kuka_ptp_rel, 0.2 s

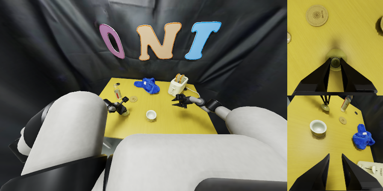R joints 10 64 -3 -120 2 -6 -50, 478 -178 171, 33 69 -65, 92 -7 40, 33. L joints -10 58 -33 -106 29 37 -18, 481 235 58, 38 -32 -87, -66 -75 -1, 27. Torso joints 700. Base. Camera 62 61 679, 70 0 -72, 1 -100 0

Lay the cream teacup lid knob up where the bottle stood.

R: PTP_REL {A1 -3.12, A2 -2.49, A3 -3.50, A4 2.47, A5 -6.08, A6 -5.16, A7 -3.60}
R: GRIP(34.4)
L: PTP_REL {A1 0.79, A2 -1.45, A3 0.10, A4 2.54, A5 -1.69, A6 -1.12, A7 -0.80}
L: GRIP(0.0)
